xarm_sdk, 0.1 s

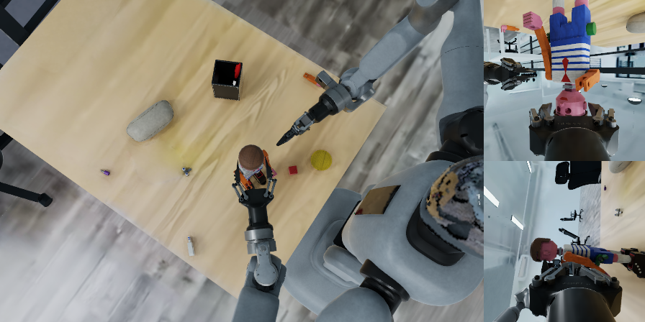R 356 -63 206, 30 95 -1, 6 -3 -100, 8. L 384 37 263, 65 -76 0, 76 65 1, 73. Camera 251 250 1356, 14 -18 -97, -82 -57 -1
right.set_servo_cartesian([356.1, -63.0, 205.6, -90.4, -3.5, -17.3])
right.set_gripper_position(65)
left.set_servo_cartesian([384.0, 37.5, 262.7, 101.1, 89.3, 51.8])
left.set_gripper_position(607)

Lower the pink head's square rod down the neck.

right.set_servo_cartesian([355.8, -62.8, 205.7, -90.5, -3.5, -17.3])
right.set_gripper_position(62)
left.set_servo_cartesian([384.0, 37.6, 261.8, 99.7, 89.3, 50.4])
left.set_gripper_position(654)
